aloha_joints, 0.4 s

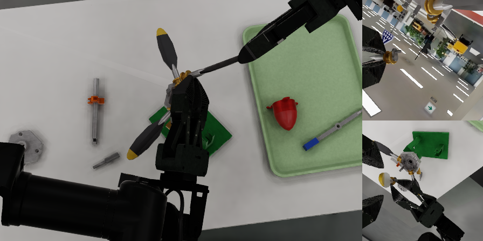R joints -103 -36 91 -69 86 -80 -45, 472 -83 353, -18 69 -70, -60 50 63, 48. L joints -71 33 -112 -130 -128 -42 -93, 458 2 282, 97 -23 11, 5 59 80, 12. Camera 151 55 1082, 28 -3 -96, -10 -99 0
[-1.246, 0.571, -1.957, -2.271, -2.233, -0.731, -1.621, 0.12, -1.798, -0.634, 1.585, -1.213, 1.501, -1.401, -0.790, 0.50]

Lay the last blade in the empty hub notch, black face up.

[-1.221, 0.553, -1.935, -2.262, -2.254, -0.757, -1.622, 0.00, -1.782, -0.634, 1.579, -1.221, 1.467, -1.389, -0.745, 0.52]
